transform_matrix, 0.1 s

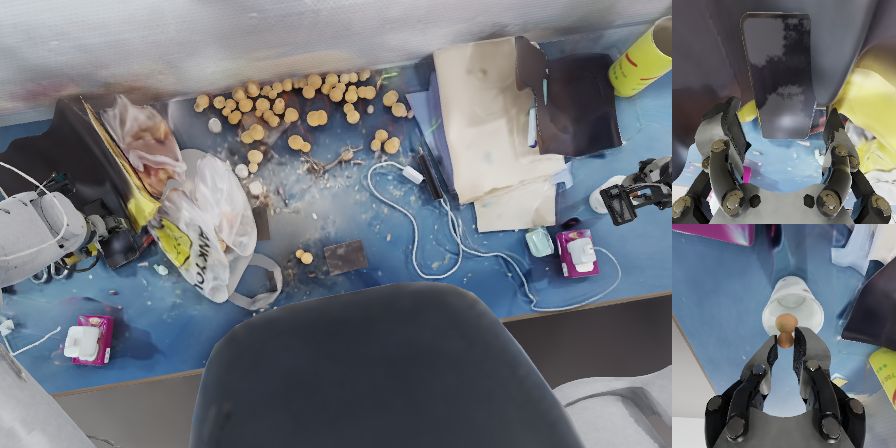R 317 -609 109, 0 0 -100, 99 17 0, 16. L 415 437 39, 12 4 -99, 32 -95 0, 79. Camera 184 -1 1009, 18 -3 -98, -16 -99 0
right matrix: -0.171 0.985 0.002 0.317 0.985 0.171 -0.001 -0.609 -0.001 0.002 -1.000 0.109; gripper: 0.016
left matrix: 0.939 0.320 0.123 0.415 0.318 -0.947 0.040 0.437 0.129 0.001 -0.992 0.039; gripper: 0.079

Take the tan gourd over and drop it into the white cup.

right matrix: -0.170 0.985 0.002 0.316 0.985 0.170 0.002 -0.607 0.002 0.003 -1.000 0.096; gripper: 0.013
left matrix: 0.940 0.319 0.120 0.416 0.317 -0.948 0.040 0.437 0.126 0.001 -0.992 0.030; gripper: 0.080
